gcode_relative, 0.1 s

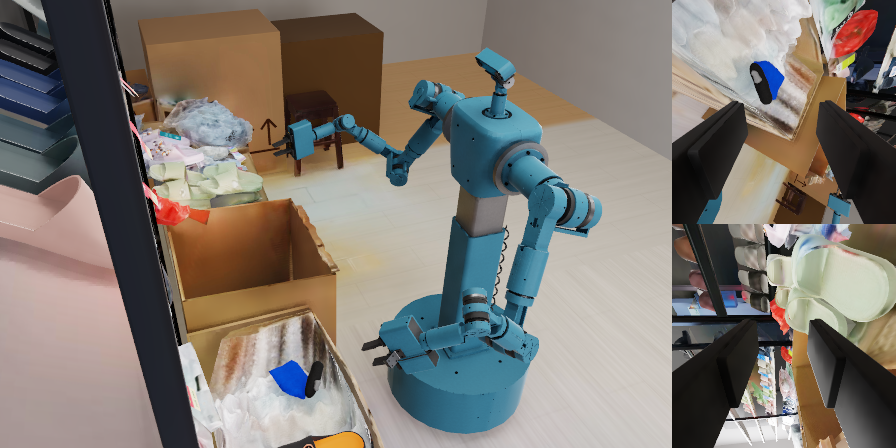R 579 -583 925, 95 29 -9, -8 -4 -100, 32. L 577 492 874, 64 -51 -57, 45 -35 82, 45. Base. Camera 982 1468 1992, -25 -79 -56, -95 30 0

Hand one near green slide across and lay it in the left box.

T1 G91 G1 X0.0 Y0.0 Z0.0 A0.0 B0.0 C0.0 S32.3
T2 G91 G1 X0.0 Y0.0 Z0.0 A0.0 B0.0 C0.0 S43.6
M100 (base) 5.1 0.0 0.0
